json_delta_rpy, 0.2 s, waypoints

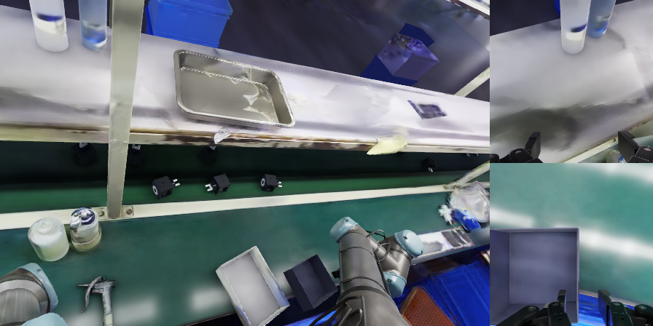R 333 -695 124, 0 0 -100, 55 -83 0, 40. L 376 360 564, 47 -3 -88, -2 -100 3, 88. Camera -3 -12 949, 62 -26 -74, 6 -92 38

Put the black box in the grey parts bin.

{"right": {"position": {"x": 11.2, "y": 11.6, "z": -46.3}, "rotation": {"roll": 0.4, "pitch": 0.4, "yaw": -0.1}, "grip": 0.40}}
